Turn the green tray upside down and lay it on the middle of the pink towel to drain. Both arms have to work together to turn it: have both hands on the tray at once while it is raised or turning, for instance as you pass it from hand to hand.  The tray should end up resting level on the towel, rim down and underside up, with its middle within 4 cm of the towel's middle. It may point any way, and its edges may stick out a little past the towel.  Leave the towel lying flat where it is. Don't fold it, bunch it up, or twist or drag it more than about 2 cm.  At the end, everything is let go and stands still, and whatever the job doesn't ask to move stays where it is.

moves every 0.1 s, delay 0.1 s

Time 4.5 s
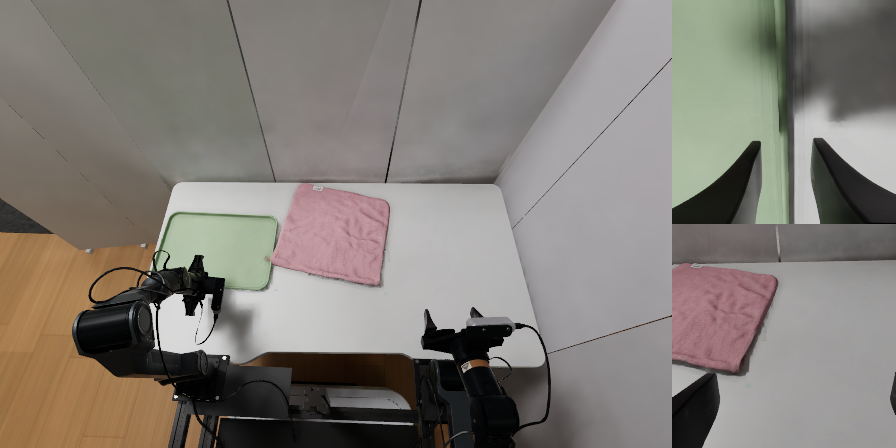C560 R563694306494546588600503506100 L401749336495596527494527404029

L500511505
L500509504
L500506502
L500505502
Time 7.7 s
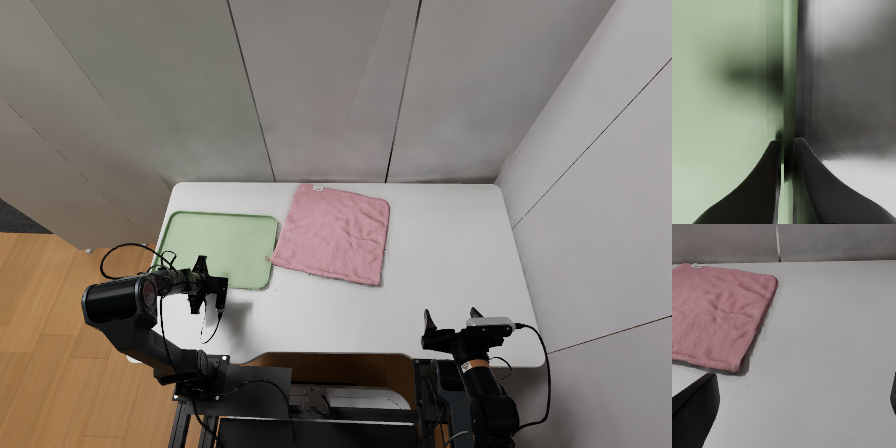C560 R563694306494546588600503506100 L401756339495596529495529404008

L501504498
L501504498
L501504498
L501504498
L500504498
L500504498
L501504499498501500514
L501504500498501500505
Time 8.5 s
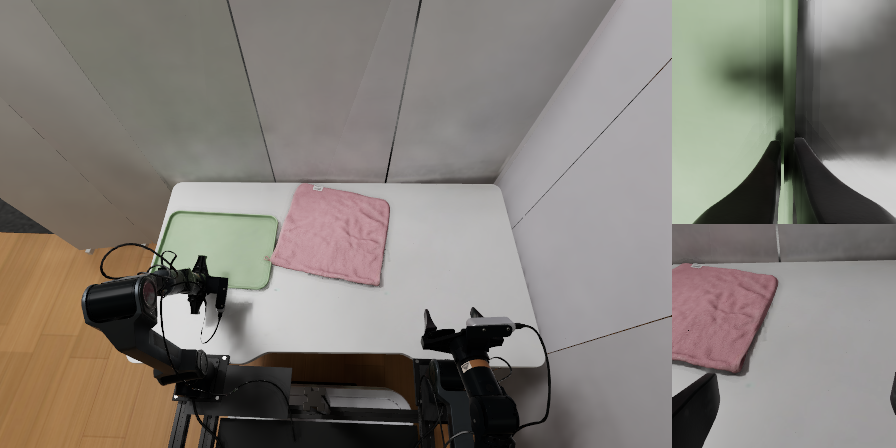C560 R563694306494546588600503506100 L401756339495596529495529404009

L501504500
L501505498
L500504498499500500488
L500504498499500500488
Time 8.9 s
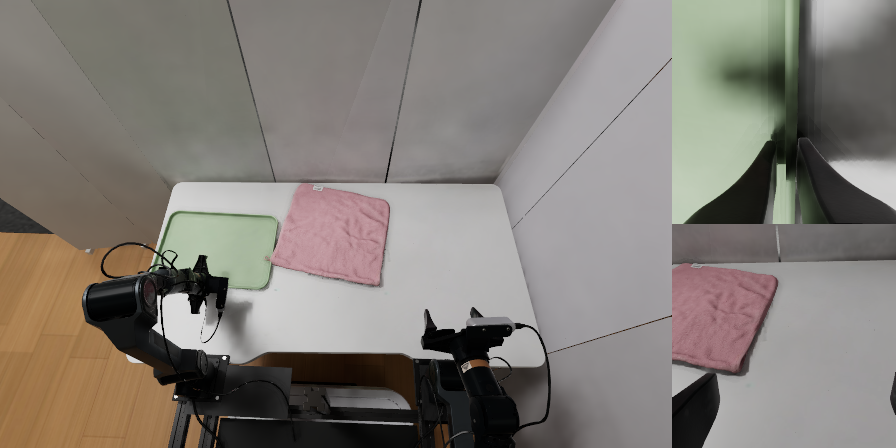C560 R563694306494546588600503506100 L401756340494596529495529404011

L501504498498500499492
L501504497498500499492
L501504497498501500492
L501504497
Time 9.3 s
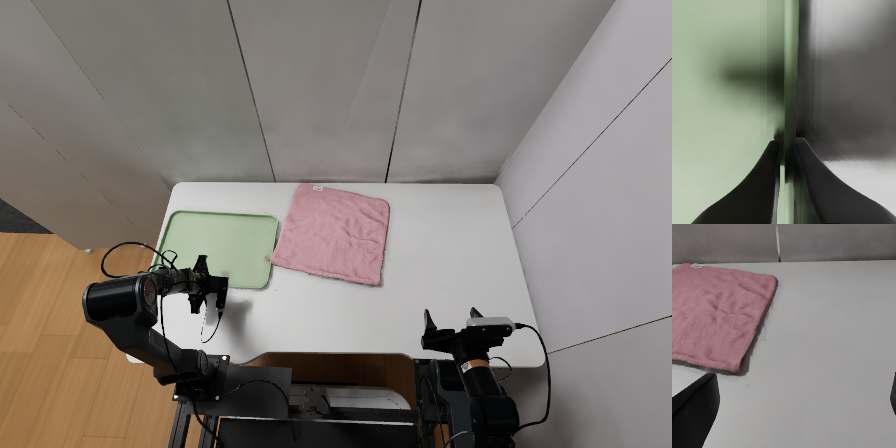C560 R563694306494546588600503506100 L401756340494595529495529404009

L501504498
L501504497
L501504497
L501504497
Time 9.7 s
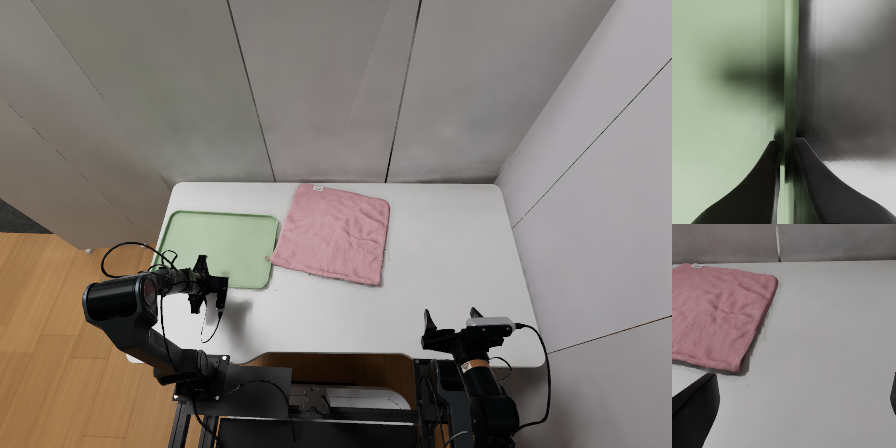C560 R563694306494546588600503506100 L401756340494595529495529404009

L501504498
L501504498
L501504497
L501504497
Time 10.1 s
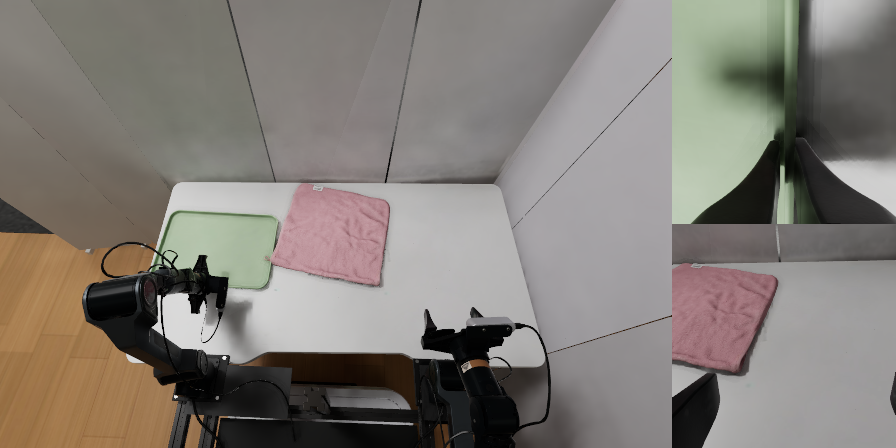C560 R563694306494546588600503506100 L401756340494595529495529404009

L501504497
L501504497
L501504497
L501504498
R500497507501499500500 L500489498499500500492
R500494514502498499500 L499475499
R499493519503498499500 L506463501498496500492
R500495520502498498500 L512455503497492500493
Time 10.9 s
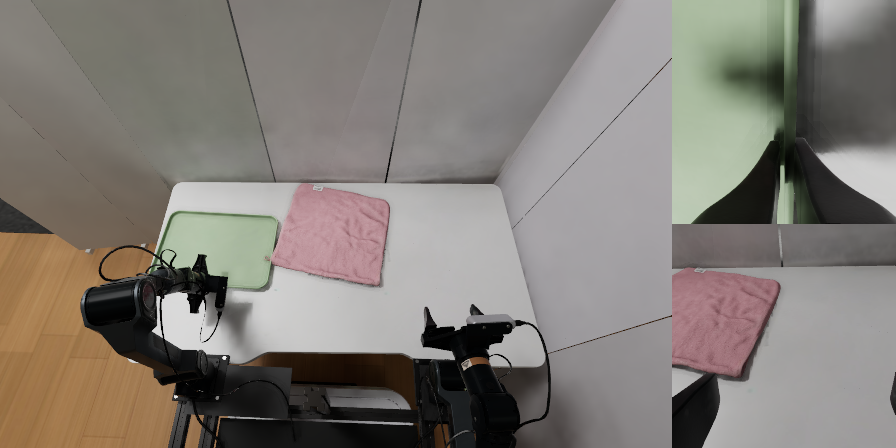C560 R562693307493545589600503507100 L401755340494596529495528404009

R500496517 L513457504496490499493
R499497517502498498500 L519460504495486499494
R499496519503498498500 L525461505494483498494
R499497516502498498500 L522469504495484498494
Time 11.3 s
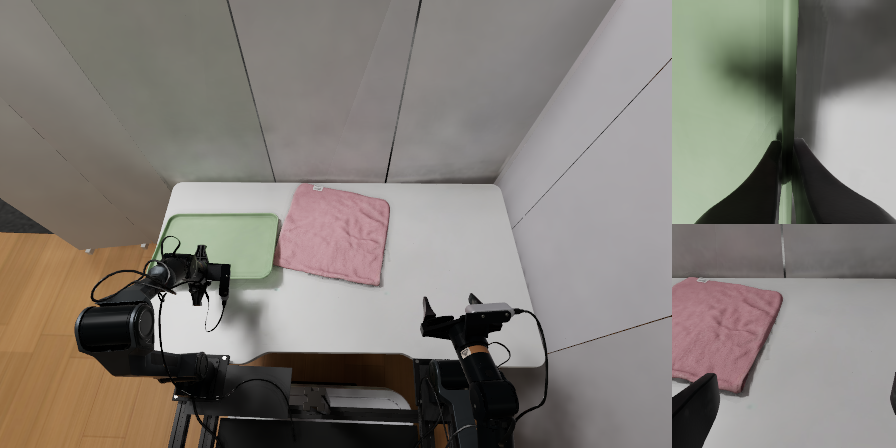C560 R562691313491542590600502509100 L406742341493597521505522402007

R498497518502498498500 L522474503496481498494
R497497520502497498500 L525478502496478498495
R495497522503497497500 L527483503497474499495
R493497523504496497500 L525489503497472500495
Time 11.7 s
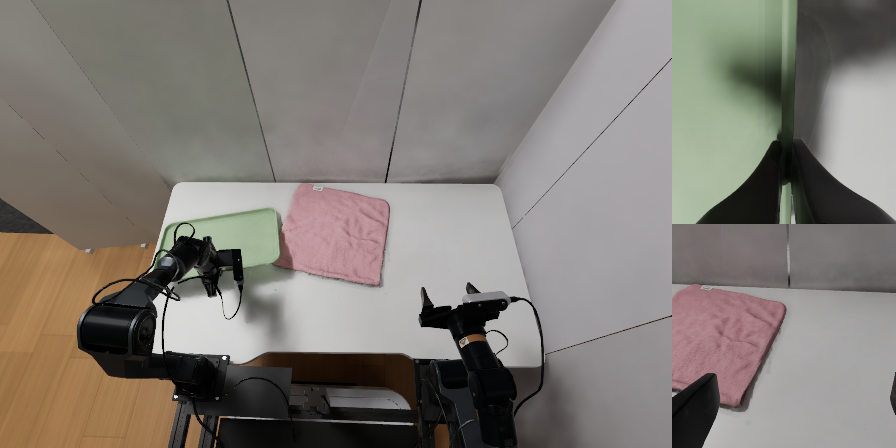C560 R561690319488540591599500512100 L415735343491598515524517404006

R492497523504496497500 L520496503498472501495
R491497523504496498500 L516500502499471502495
R489498522504495498495 L512502501499471503495
R488499521504495498495 L509502501499471503495
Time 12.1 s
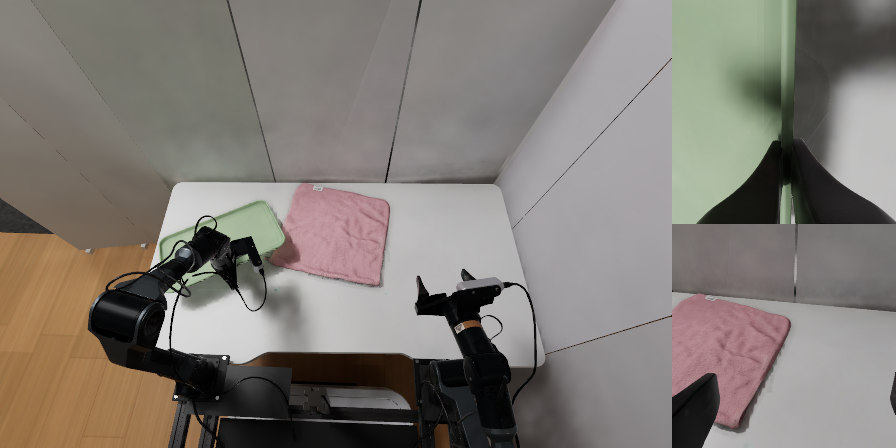C560 R559689326486536592599498516099 L423735346487598512548517414006

R486499520504494498500 L507500501499470503495
R485500520504494498500 L507498501499470502495
R484500519504494498500 L507494501499470500495
R484501519504494497500 L508490501499470499495
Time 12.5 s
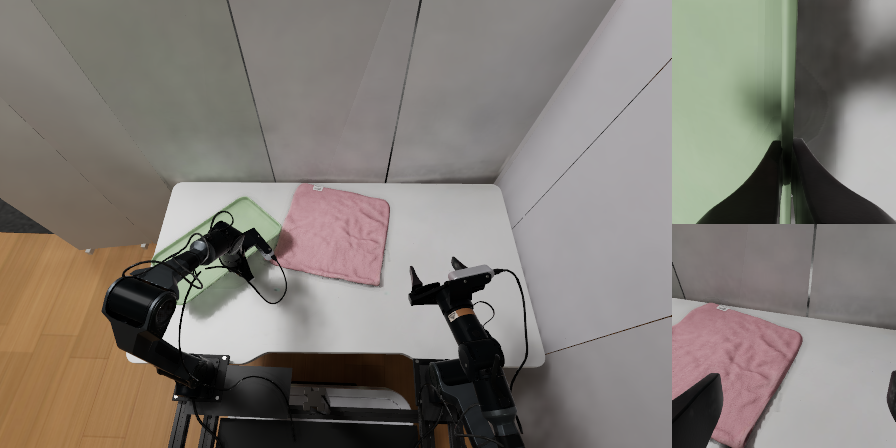C560 R554688332480532592597496523096 L426736348482598508570518431006

R483502517504494498500 L510484501499471496495
R482502516504494498500 L513479501500471494495
R481503515504493498500 L515474502501472491495
R480503514504493498500 L515471504502473490495
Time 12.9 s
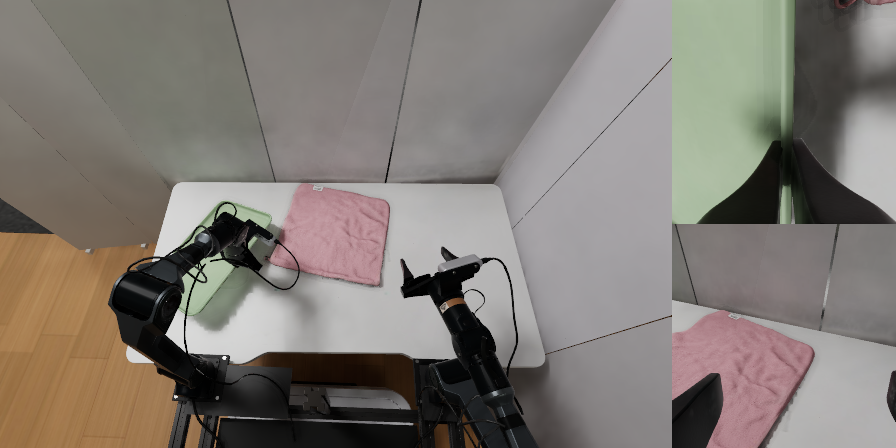C560 R549688338474529592595494529096 L429734349483599502587516454006

R479503512504493498500 L516466506504474488495
R479504511504493499500 L516462508506475487495
R478505509504493499500 L516458508508475486495
R478505508504493499500 L517455508509476485495
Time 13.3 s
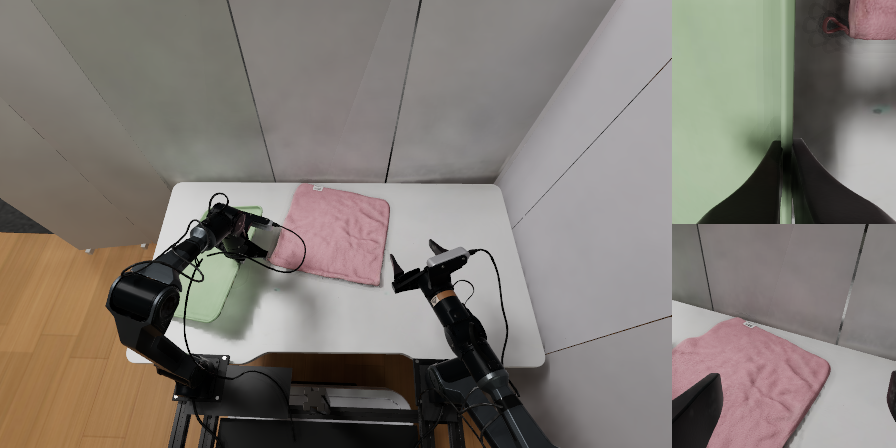C560 R543689342467525591593492536096 L433727350493600499597506479006

R478505507504493499495 L517452508510477484495
R479505506504493500495 L517451508510478484495
R479505505504493500500 L516450507511479483495
R479506504503492500500 L516449507512480483495
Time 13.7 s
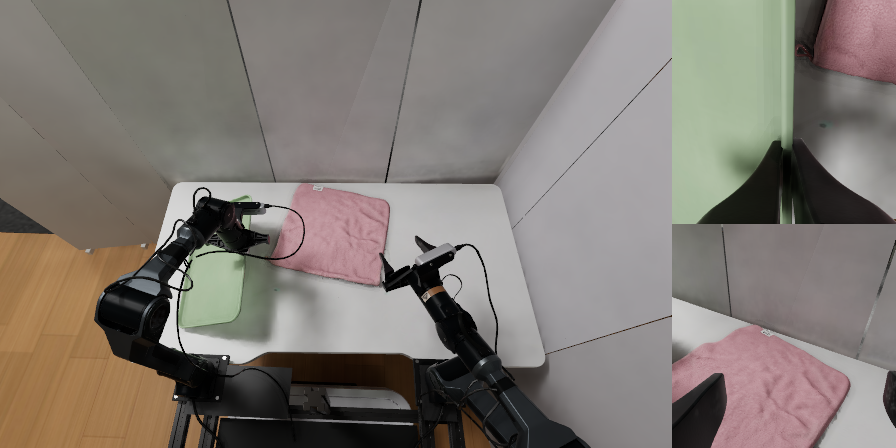C560 R536690344460522589590490543091 L438717352508600506600492504006

R478506502503492500500 L515448506513481483495
R477506501503491500500 L515446506514481484495
R477507500503491500500 L514445507515482484495
R478507499503492501500 L514445509517482483495
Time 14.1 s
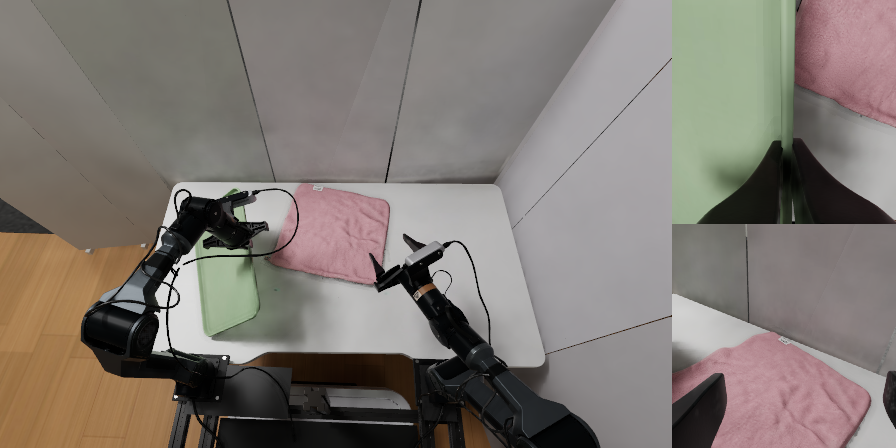C560 R530692345453519586586490549091 L442708352519597515595478522006

R477507497502492501500 L514445509518483483495
R478507496502492501500 L514445509518483483495
R480507496502492501500 L513447507518483482495
R480507496502492501500 L513448505517484482495
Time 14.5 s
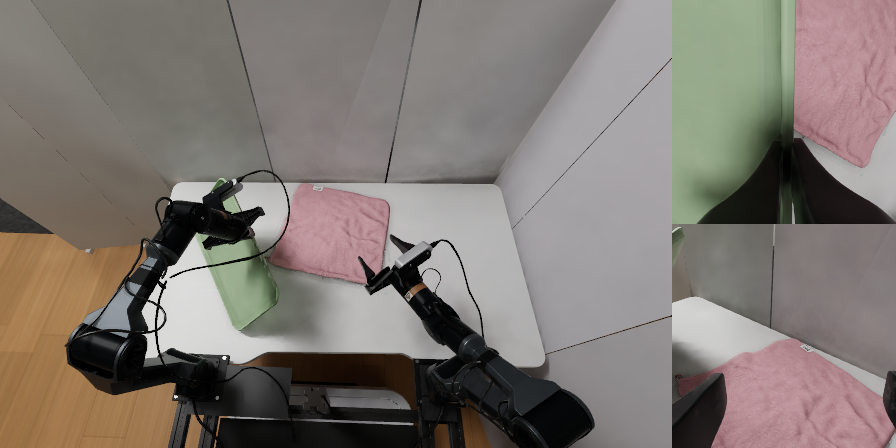C560 R522694344445516582582490557091 L446695355529589534582458538006

R479507494502491502500 L512450504517484481495
R479507492502491502500 L511451504516484481495
R479508491502491502495 L510454505516484480495
R480508491502491502495 L509455505515484479495
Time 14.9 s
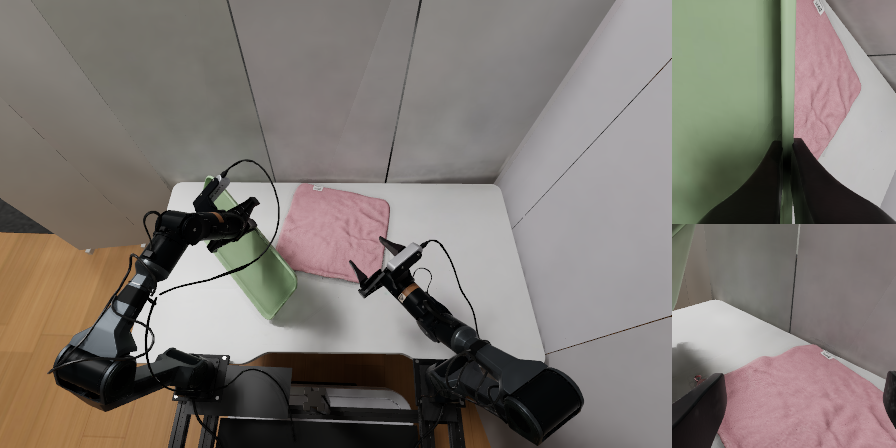C560 R516696343438513577577490563090 L448686356535579550566441547006

R480507490501491502500 L506459507515485478495
R481507489501491503500 L505461508515485478495
R486505491501494502500 L504465506513490484495
R488505492501494502500 L503467506512492484495
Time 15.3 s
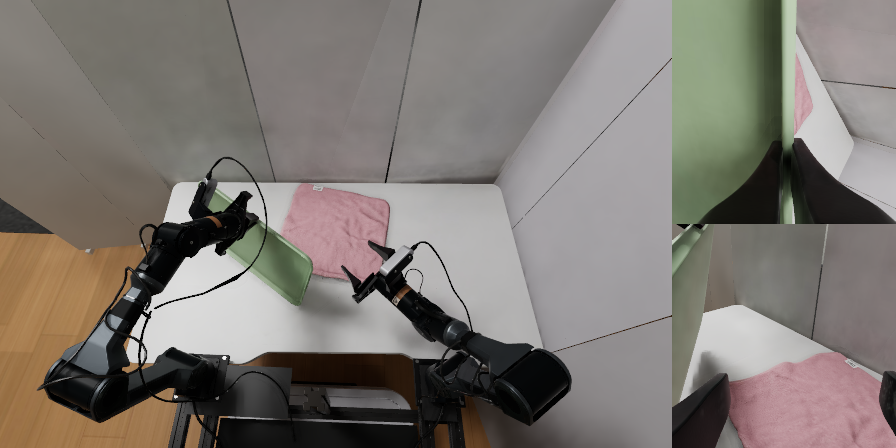C560 R511698341431510572571491570087 L450682358539568562545428552006

R489505492500495501500 L502468507512493484495
R489506492500495501500 L501469507512492483495
R492505493500496500500 L500469506511494487495
R493505494500496501500 L499469507511495489495
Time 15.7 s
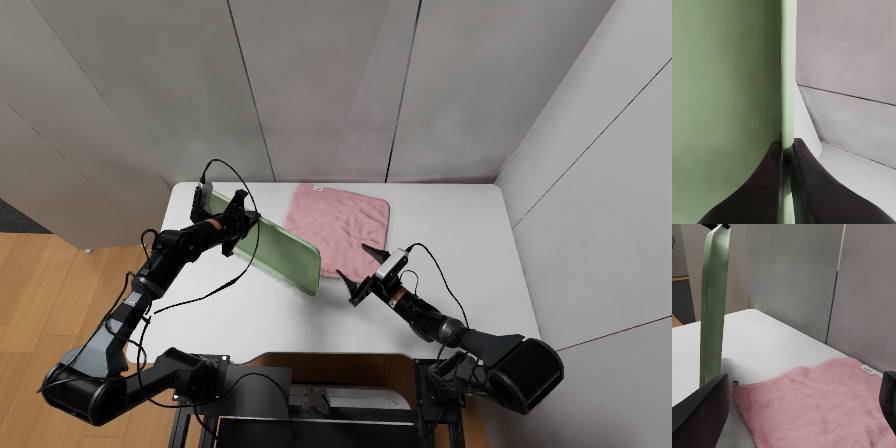C560 R508699339428508569568492573087 L451681359542562567531421553006

R493505493500496501500 L499469507511495489495
R491506492500495501500 L498470508512494488495
R491506492500495501500 L498470509512494488495
R492505493499496501500 L498469507511495490495
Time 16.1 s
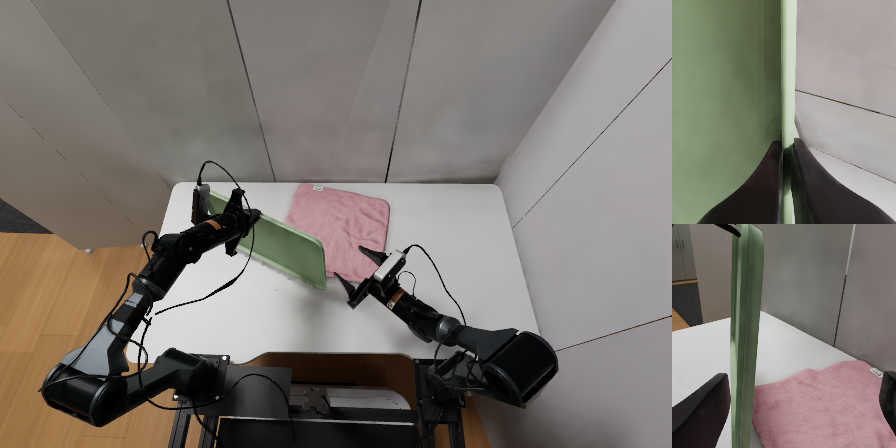C560 R506700338426507567566493575087 L451681361544557570522418553006

R495504494 L498468505511497493495
R497503496 L498469503510498495495
R498503497 L497471502510498496495
R498503497 L497471502509498496495
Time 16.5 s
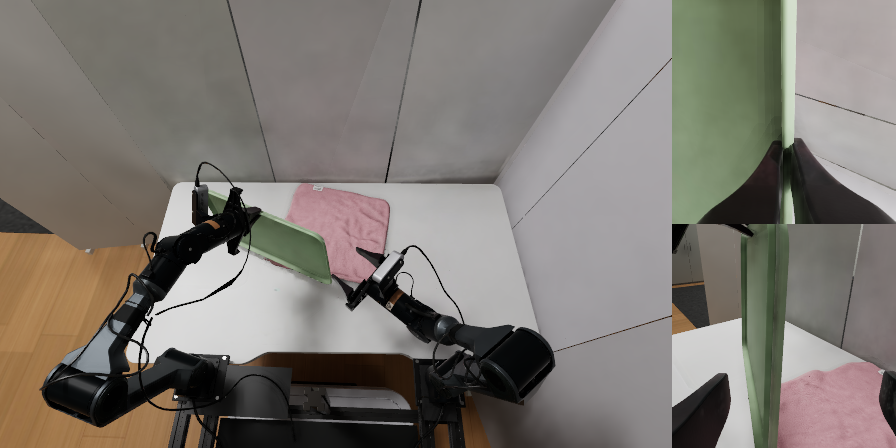C560 R505700337424506565565494576087 L451681362545554571517417552006

R498503497 L497471502509498496495
R498503497 L498474502508498497495
R499502498 L499480502506499498495
L500487502504499499495
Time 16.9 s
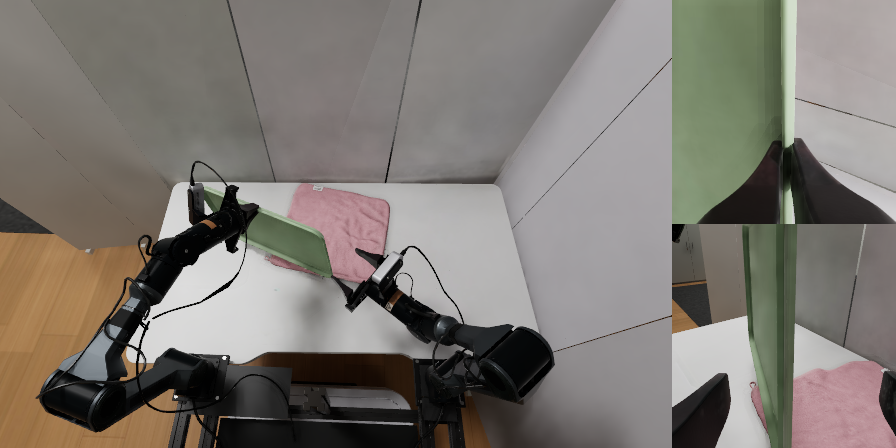C560 R504700336424507564564494577087 L450676363545549575514413548006

L500495501
hold
hold
hold
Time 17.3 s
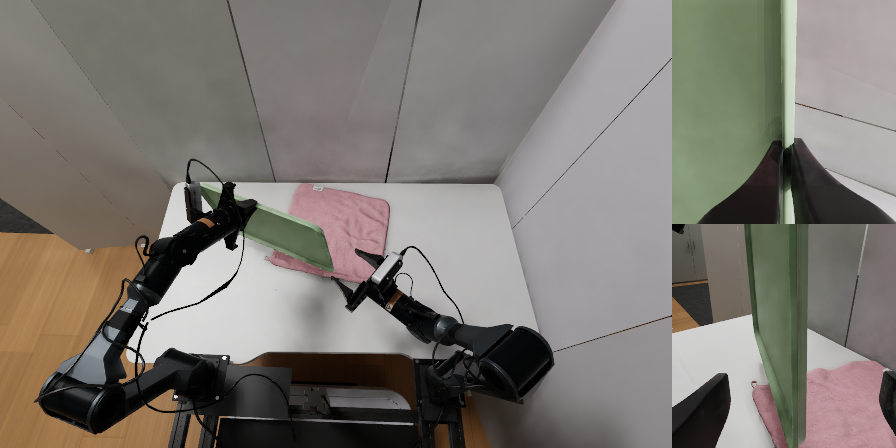C560 R504700336423507564564494577087 L450674363544546577513412546006

hold
hold
hold
hold
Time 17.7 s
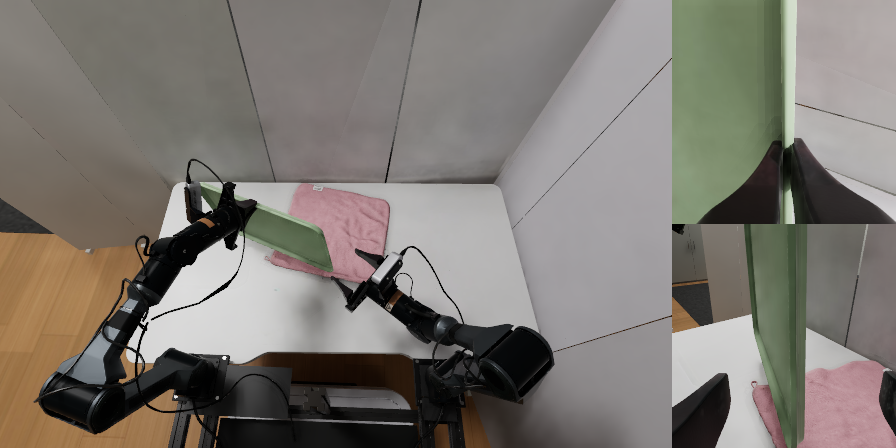C560 R504700336423507564564494577087 L450674363544547577513412546006

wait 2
R489501510501501500494
R478501520501502500494
R472498526502503501500
R479494523503503502500
R482494520503502501483
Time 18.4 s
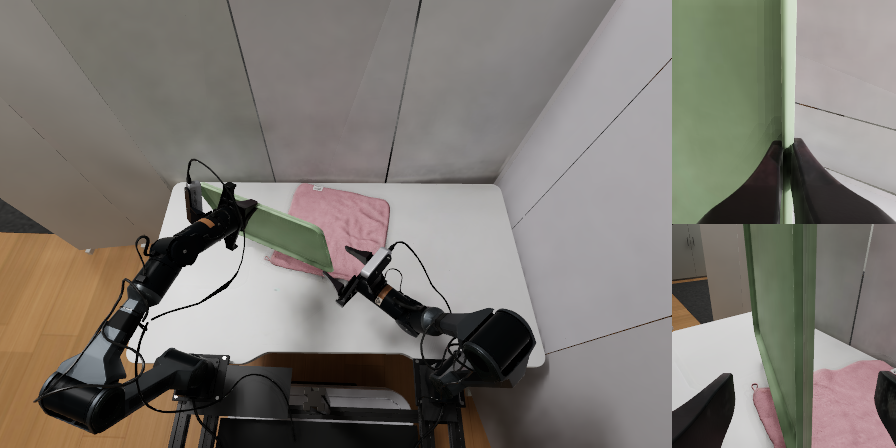C560 R498703341424508564564495577081 L450674363544547577513412546006

R484495518502502501483
R483495517502501501492
R486496515
R489496513
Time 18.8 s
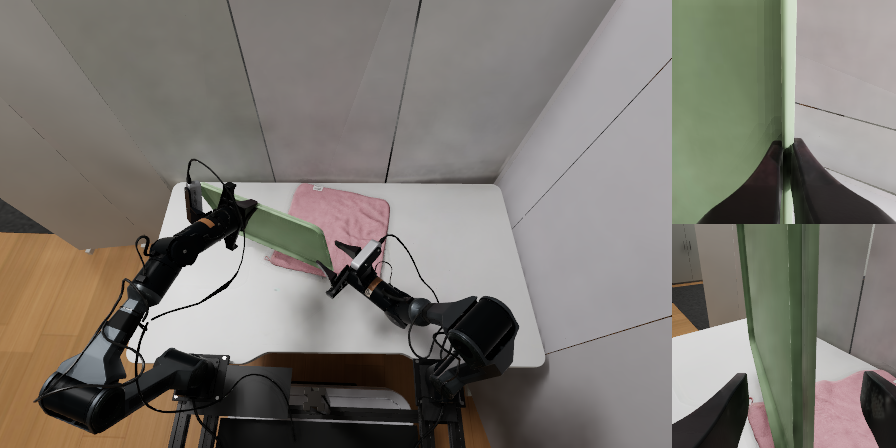C560 R492703345424507565565495576065 L450674363544547577513412546006

R490496511
R492497510
R492497509501501499481
R492498509501501499481
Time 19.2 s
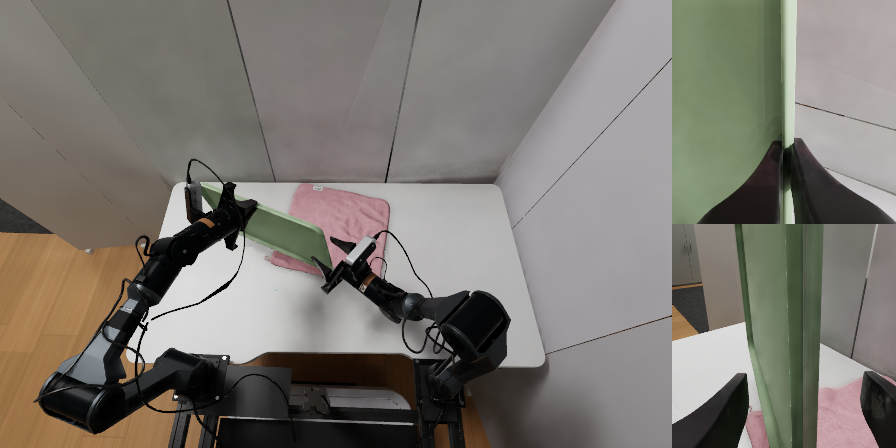C560 R490703348424506565564495576065 L450674363544547577513412546006

R492498509501501499491
R494497508
R497497506501501500460
R498497504501501500460
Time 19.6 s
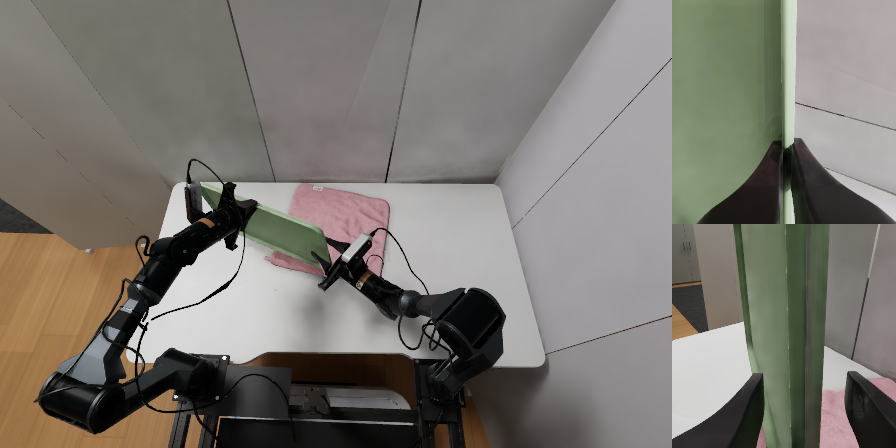C560 R488703349424507565564494576047 L450674363544547577513412546006

R498497504501501500470
R499496504501501500489
R499495504501502500492
R499496504501502500492
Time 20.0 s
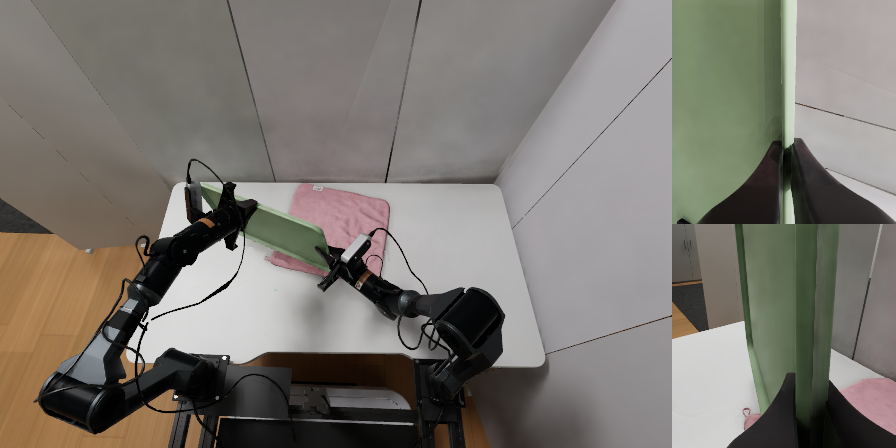C560 R487703349424507564564494576009 L450674363544546577513412546006

R500496504501501500492
R500497503
R500498502 L501502498
R500498501 L501502498
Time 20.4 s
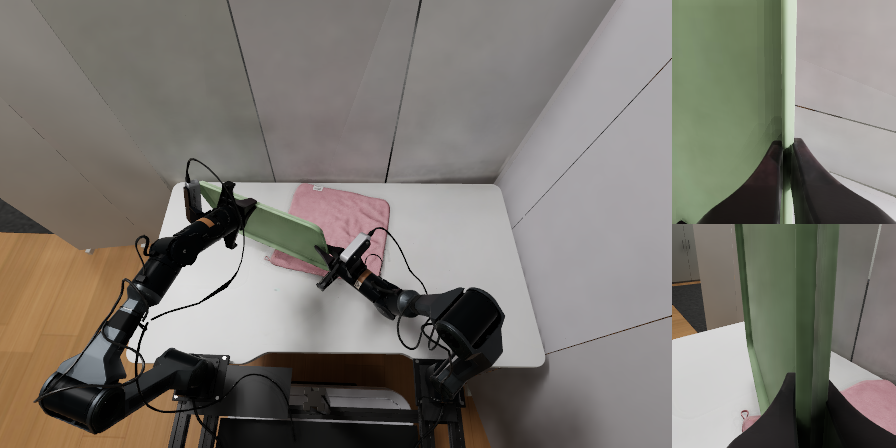C560 R487703350424507565565493576009 L450673364544546577513412545006

L502502498
L502502498
L502502498
L502502498
L502502498
L502502498
L502502498
L502502498
L502502498
L501502498
L501502499499501500531
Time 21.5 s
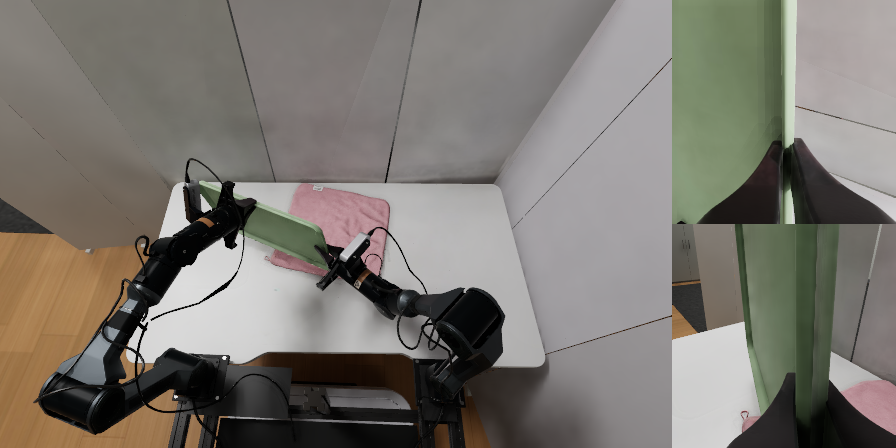C560 R487703350424507565564493576009 L449673364543546578513412545006

L501502499499501500531
L500502500499501500522
R499491500502500504492 L496502503
R499487500503500505492 L495503503
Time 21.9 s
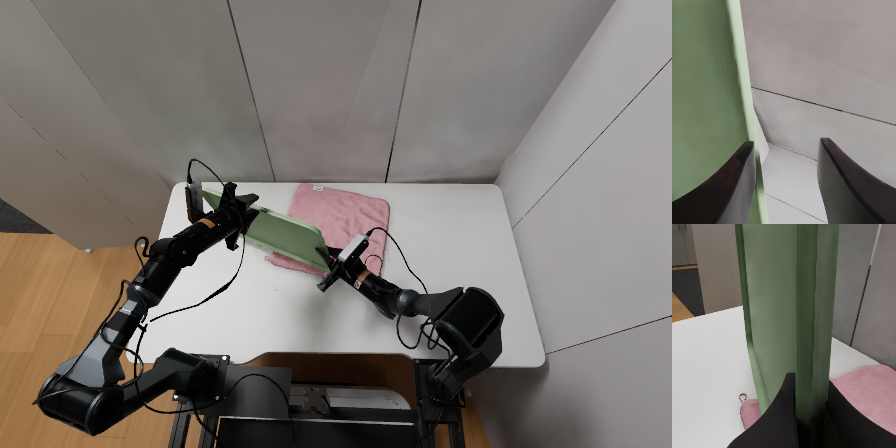C560 R487706350425513565564492576009 L451673362546546576513412545036

R499487500503500505492 L496503503
R499490499502500504492 L497503503
R502490502505499500492 L493491494499499500512
R506490504507498495492 L489479486499499500512
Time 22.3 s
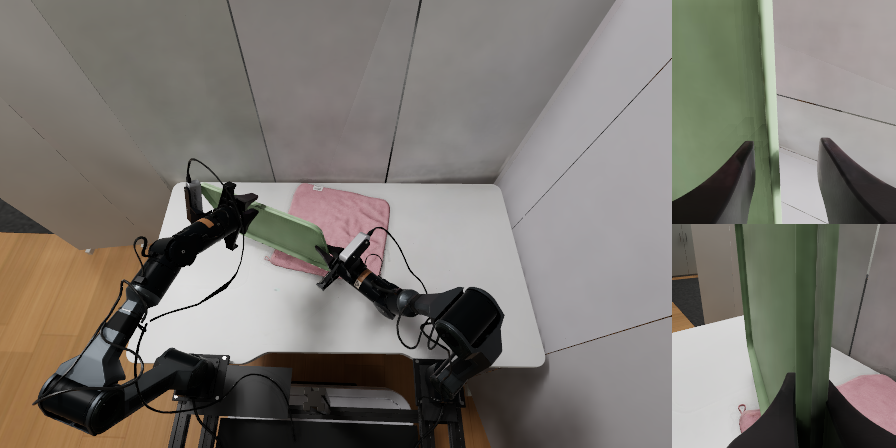C560 R487704350425509565565492576009 L451672362546546576513412545040

R507491505507498494492 L490477484500499500506
R508490506511496490492 L488473481501499501508
R509490508514494486492 L487471479500500501508
R507492506511495488492 L489478484
